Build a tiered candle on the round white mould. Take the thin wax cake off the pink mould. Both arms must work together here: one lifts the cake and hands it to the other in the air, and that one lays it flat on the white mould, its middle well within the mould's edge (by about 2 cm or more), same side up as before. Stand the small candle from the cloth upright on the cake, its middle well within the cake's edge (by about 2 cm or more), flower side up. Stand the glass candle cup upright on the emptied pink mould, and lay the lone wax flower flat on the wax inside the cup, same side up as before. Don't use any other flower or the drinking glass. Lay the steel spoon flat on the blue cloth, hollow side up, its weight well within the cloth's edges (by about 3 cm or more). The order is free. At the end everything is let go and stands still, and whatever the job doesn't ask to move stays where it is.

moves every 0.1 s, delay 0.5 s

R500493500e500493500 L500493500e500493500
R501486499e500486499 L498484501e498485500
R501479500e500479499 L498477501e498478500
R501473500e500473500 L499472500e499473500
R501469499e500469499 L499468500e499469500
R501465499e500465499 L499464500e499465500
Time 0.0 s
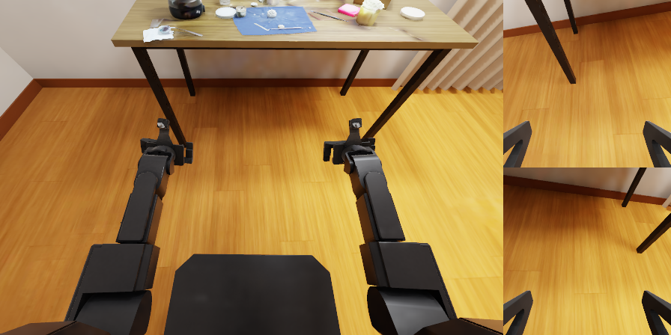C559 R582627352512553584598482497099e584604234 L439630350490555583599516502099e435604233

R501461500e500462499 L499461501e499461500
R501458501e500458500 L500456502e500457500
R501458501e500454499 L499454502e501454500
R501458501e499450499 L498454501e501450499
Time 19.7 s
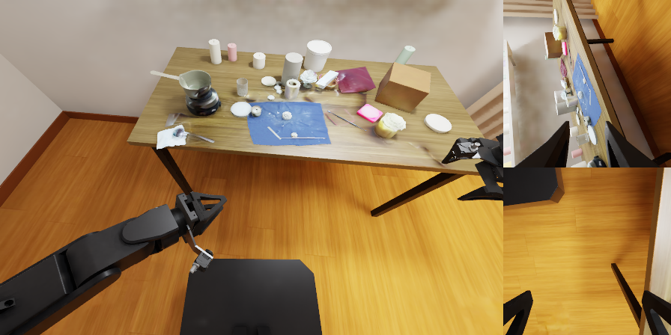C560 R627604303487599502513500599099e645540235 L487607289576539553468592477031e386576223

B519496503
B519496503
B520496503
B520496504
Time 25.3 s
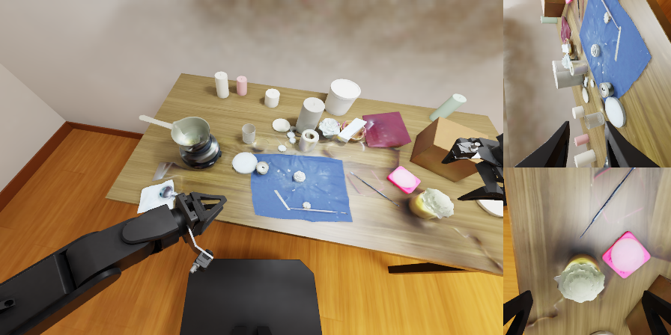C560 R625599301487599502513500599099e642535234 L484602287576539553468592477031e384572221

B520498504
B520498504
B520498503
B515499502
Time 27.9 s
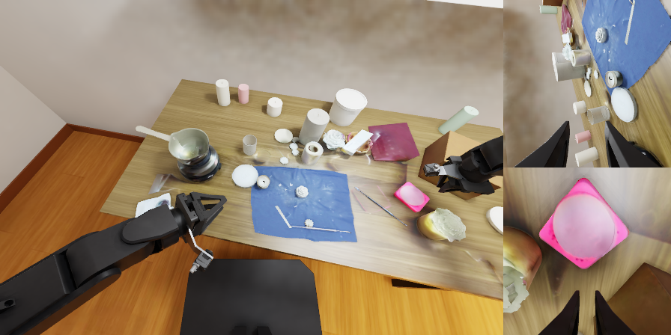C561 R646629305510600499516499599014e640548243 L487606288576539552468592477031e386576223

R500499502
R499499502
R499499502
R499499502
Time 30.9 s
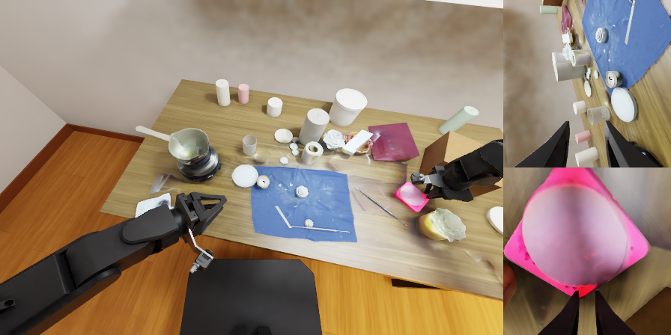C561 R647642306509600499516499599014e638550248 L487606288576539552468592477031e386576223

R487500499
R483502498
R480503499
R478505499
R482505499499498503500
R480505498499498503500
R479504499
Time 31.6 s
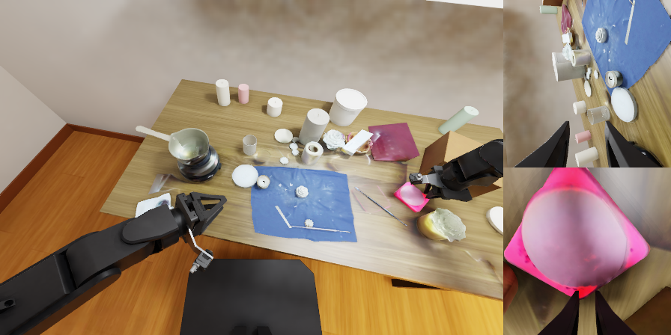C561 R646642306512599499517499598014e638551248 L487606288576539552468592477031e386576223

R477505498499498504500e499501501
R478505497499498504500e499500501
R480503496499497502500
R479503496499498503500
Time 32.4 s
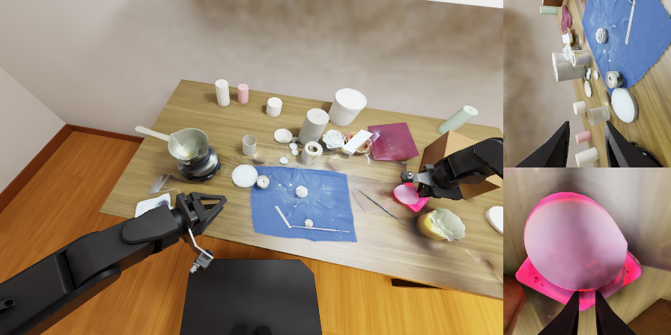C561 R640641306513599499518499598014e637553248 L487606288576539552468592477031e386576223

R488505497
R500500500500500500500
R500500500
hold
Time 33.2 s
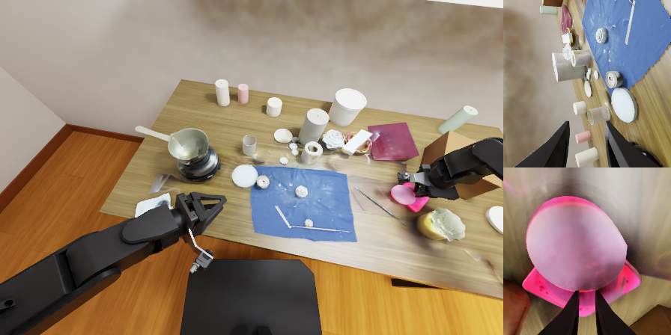C561 R638641306513599499518499598014e637553247 L487606288576539552468592477031e386576223

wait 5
R495500500
R492500500500499502500
R491500500
R490499500
R487499500500499502500
R488500500500498503500
R492500499e500496503
R496499500e501495503
R497498499
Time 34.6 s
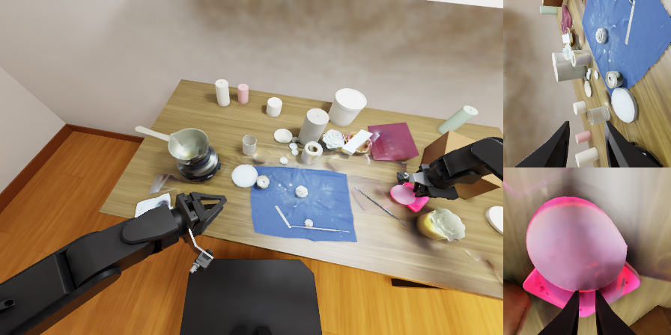C561 R638641307513599498517499598014e637554247 L487606288576539552468592477031e386576223

R497498499
R500500500500500500500
hold
R500499500
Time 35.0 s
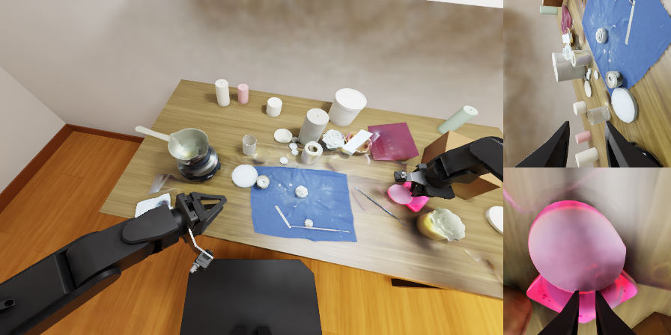C561 R635641307511599499517499599014e637554247 L487606288576539552468592477031e386576223

R500498499
R500497499
R501497499
R501497499
R501497499
R501497499
R501497499
R501497499
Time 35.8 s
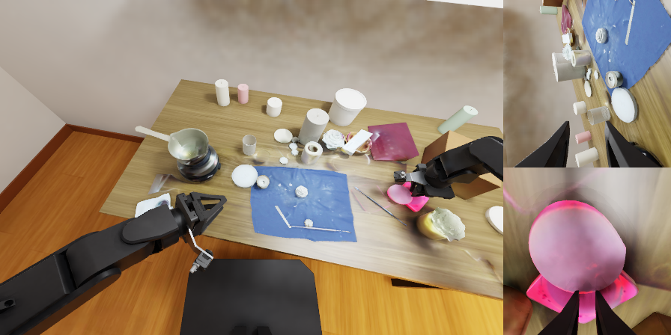C561 R635641307511599499517500599014e637553248 L487606288576539552468592477031e386576223

R501497499
R501497499
R501497499
R503496499500500500518
R505494499500499500518
R507494497499499500529
R511493496499499499520
R507490497499500498527
R504488497499501498518
R495488501502500502520
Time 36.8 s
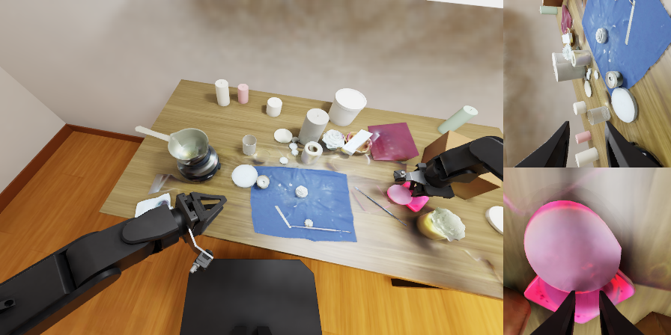C561 R635641308511599499517499599021e637553248 L487606288576539552468592477031e386576223

R493491500502500503512e505490497
R495493497501500503506e505489497
R506492496
R507490500501501499511
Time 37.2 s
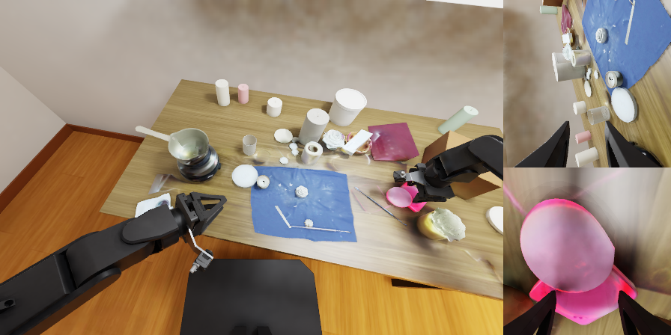C561 R633640307509600497515501599060e637553248 L487606288576539552468592477031e386576223

R504491500501501500511
R502492500501501501506
R501492500
R501492500502500501500
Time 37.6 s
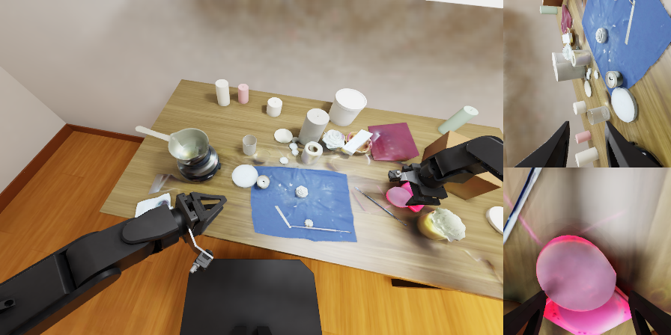C561 R627640307503600498515501599075e637553248 L487606288576539552468592477031e386576223

R500493499e504490498
R505494498
R510493496
R511490501
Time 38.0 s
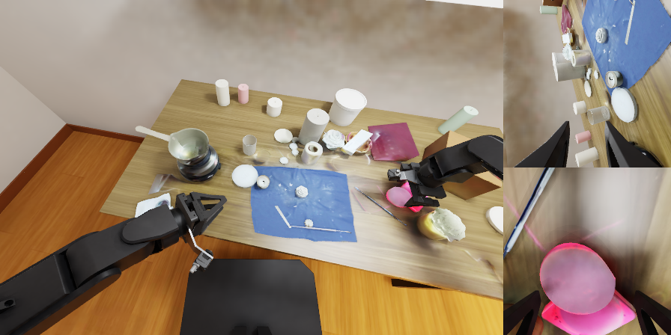C561 R626640307501600498515501599084e637552248 L487606288576539552468592477031e386576223

R512490502
R512491501
R511490502
R508492501
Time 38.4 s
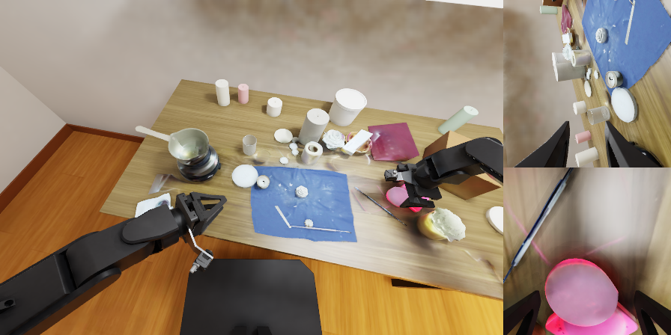C561 R622640306498600499515501599084e637552248 L487606288576539552468592477031e386576223

R503496502
R501498501
R501498500
hold
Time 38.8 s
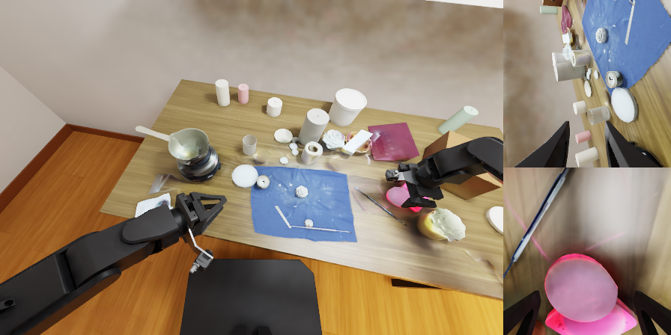C561 R624639306499600499515501599084e638552248 L487606288576539552468592477031e386576223

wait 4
R498503497499501501500
R496506495
R496506495
R496508494
R496510494
R496511494
R497512494
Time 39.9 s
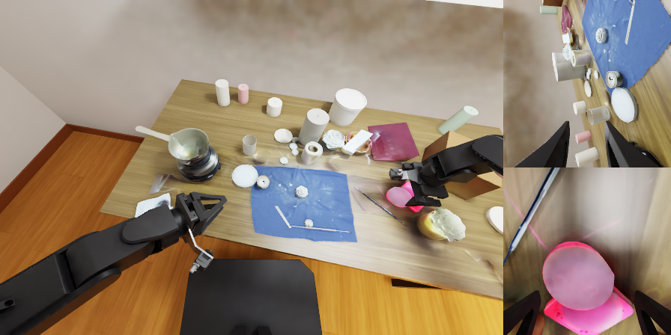C561 R625638307500600500516500599084e638550247 L487606288576539552468592477031e386576223

R496513495
R494513495
R494512495
R495510495
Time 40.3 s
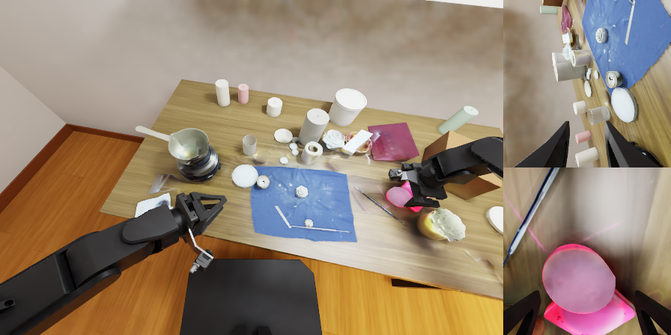C561 R625639307500600501516499599084e638551247 L487606288576539552468592477031e386576223

R496508495
R496508495
R496508496
R496508495
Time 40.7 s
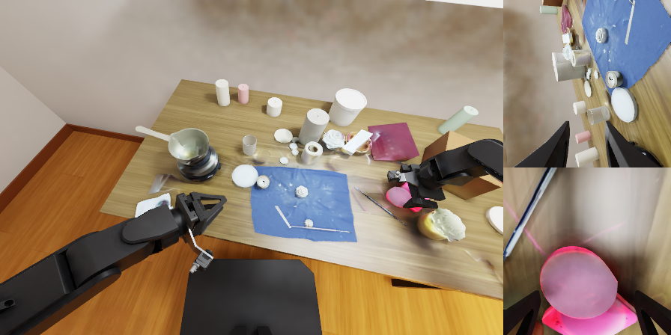C561 R625641306500600501516499599084e638551247 L487606288576539552468592477031e386576223

R496506496
R498502498
hold
hold
hold
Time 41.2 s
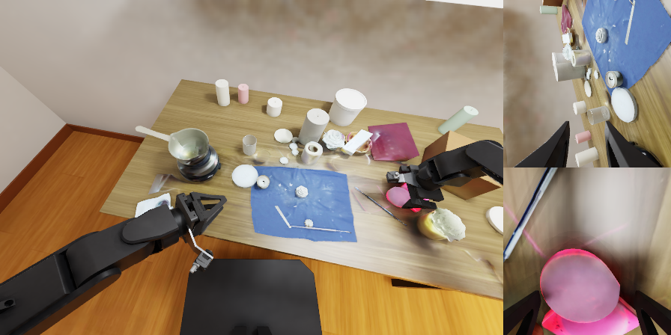C561 R625642306500600501516499599084e638552247 L487606288576539552468592477031e386576223

hold
R499499501500500500475
R500499500500500500475
R500499501501500500487
R500498500500500500492
R500498500500500500492
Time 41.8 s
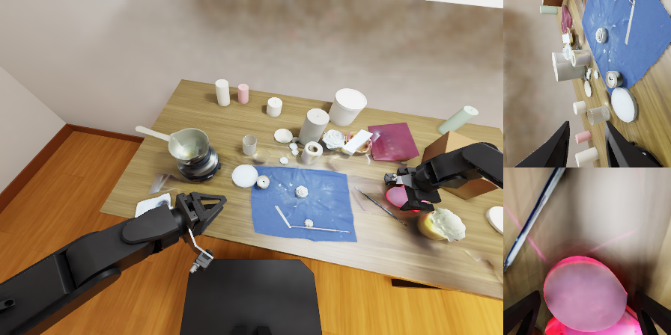C561 R624643305499600500516501599084e637553247 L487606288576539552468592477031e386576223

R500499500500500500492
hold
hold
hold
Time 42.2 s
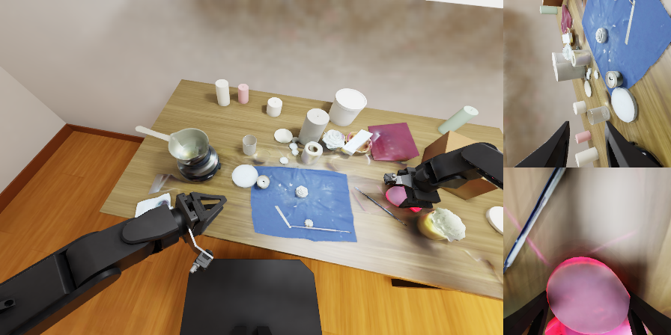C561 R624643305499600500516501599068e637553248 L487606288576539552468592477031e386576223

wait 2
R500488500 L506499502
R500478500 L512500505
R492464502501499501490 L522498508501502499500
R488453503502499502490 L530497509501503499500
R468462505501496505490 L531498510
R451474503500494508490 L530499510501502499500
R438481506500494510490 L529503510
R432485504499493510490 L528504511500502500500
R432486504499492510490 L529503511
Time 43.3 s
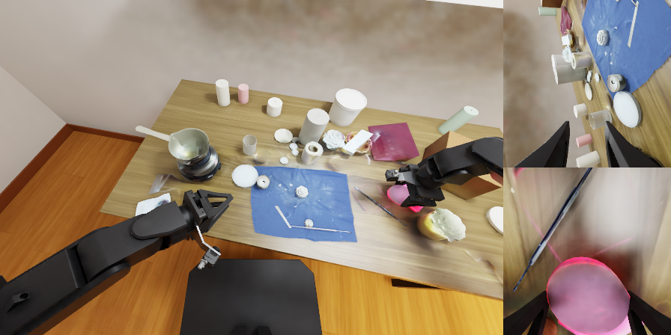C561 R620636304497600497517503598068e638551246 L492607289576540551467592478031e390580226

R434485503499493511490 L528503511500502501500
R435485504499494510490 L529503510
R435485503499493510490 L529503511500502500500
R434484502499493511490 L529503511
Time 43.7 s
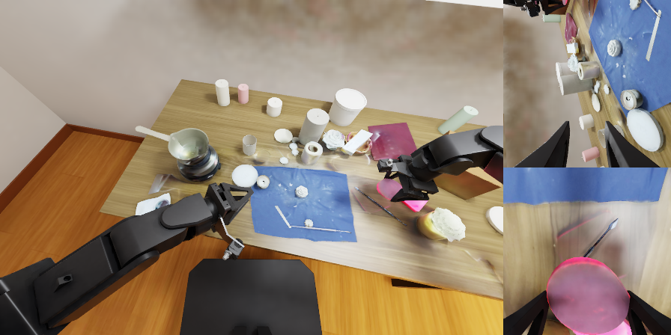C561 R605627304488599495514507599068e639550247 L502606292578539549468592479031e398587232

R435484502498494511490 L528505511500502501500
R439485501499493509490 L528504510
R441485502499494509490 L526504510500502501500
R457488501500495507490 L519503507
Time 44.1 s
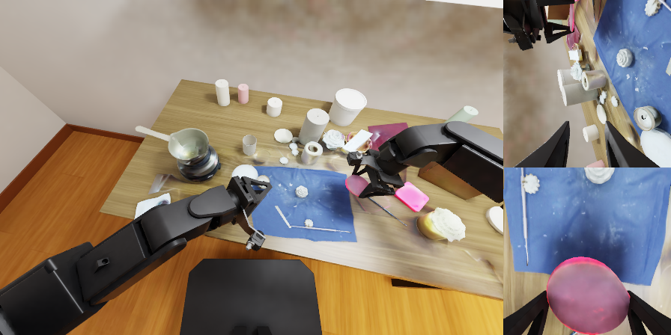C561 R576623305472596489505513599068e633556256 L515606296580538547467592480031e408594241

R473491501501497504490 L512504506
R490493501 L506504502
R496494501 L504503501
R497494501 L502502501
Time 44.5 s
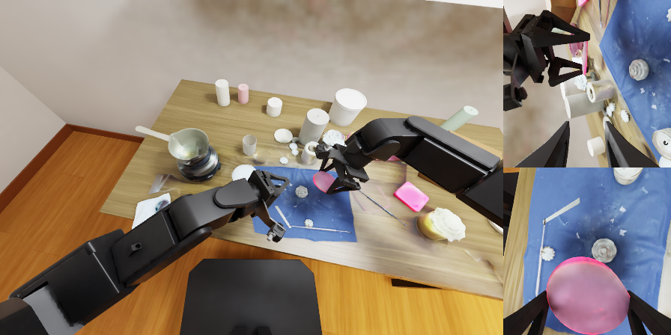C561 R554619306462591484497516599068e626561264 L524606299581538545467592481031e417597247

R497494501 L502502501
R497494501 L502502501
R497494501 L502502501
R498495501 L502500501
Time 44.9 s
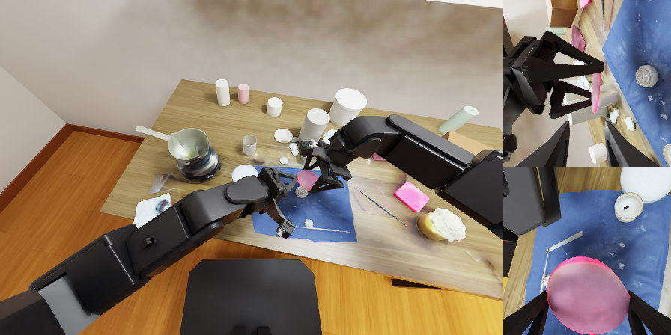C561 R543617306456588482493517598068e620564268 L529607301581538544467592481031e422598250

R499497501
hold
hold
hold
hold
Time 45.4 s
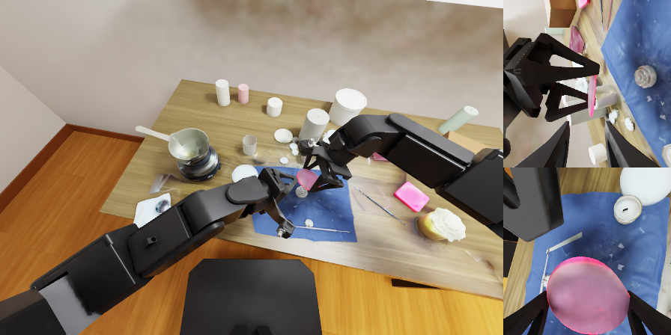C561 R542617306456588482493516598068e620564269 L530608301581538544466592481031e422598250

hold
L504502502
L508505505
L507504504
L505504504499500500495
L505504503499500500495
L507504503
L504501502
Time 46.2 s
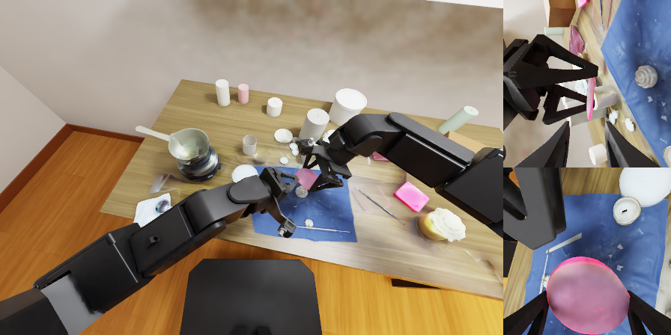C561 R542616307456588482492516598068e620564269 L531608302581539544466592481031e423599251

L503502502
L504502503
L506503503
L506502503
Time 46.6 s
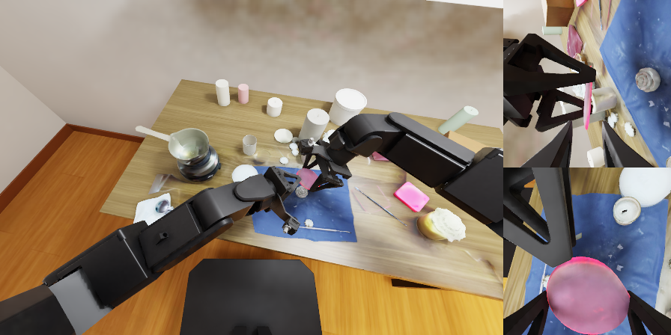C561 R542616307456588482492516598068e620564269 L533610303581539544466592481026e425599252

L503501502
hold
hold
hold
